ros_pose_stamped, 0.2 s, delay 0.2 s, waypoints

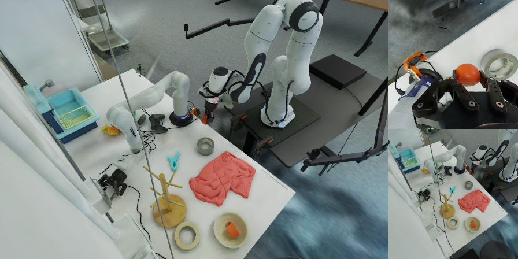R 384 -173 132, 11 -10 -99, 39 92 -5, 52. Camera 912 525 1049, -35 -55 -76, -85 53 0
pose: {position: {x: 0.3844, y: -0.1727, z: 0.1320}, orientation: {x: 0.198, y: 0.977, z: -0.037, w: 0.063}}
gripper: {position: 0.0522}

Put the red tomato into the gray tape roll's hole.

pose: {position: {x: 0.4100, y: -0.1360, z: 0.1234}, orientation: {x: 0.145, y: 0.989, z: -0.018, w: 0.025}}
gripper: {position: 0.0120}
